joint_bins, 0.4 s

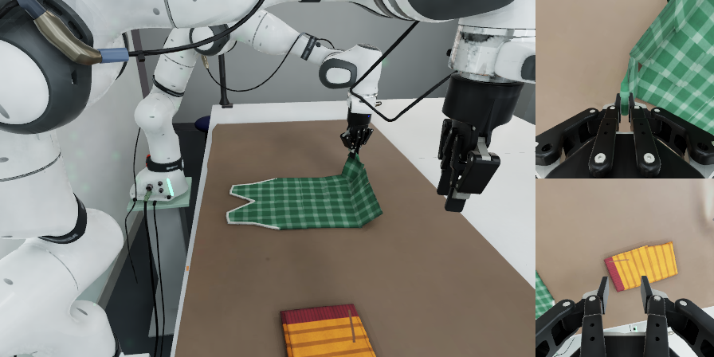R joints -25 5 24 -86 -3 90 16, 581 -418 340, 0 0 -100, -27 -96 0, 40. L joints -11 28 -11 -87 6 115 41, 667 221 100, 0 1 -100, -87 -49 0, 12. Camera 297 -800 595, 7 87 -49, 100 -8 0

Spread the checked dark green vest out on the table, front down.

128 128 128 128 128 128 128 117 129 129 127 129 127 126 129 117
